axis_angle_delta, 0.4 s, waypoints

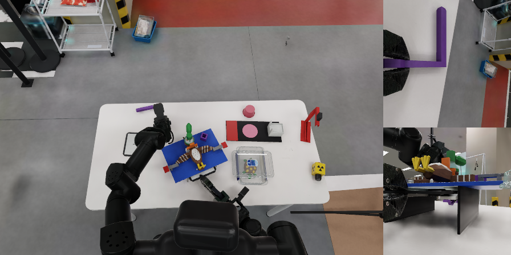R 349 -20 62, 76 64 1, 1 0 -100, 5. L 707 188 22, 71 16 -69, 22 -98 0, 12. Camera 1 41 1280, 45 -2 -89, -3 -100 1

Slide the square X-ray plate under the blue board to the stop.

right position: 0.1 1.1 -0.1; rotation: 0.01 -0.03 -1.00 3.9; gripper: 0.0
left gripper: 0.0
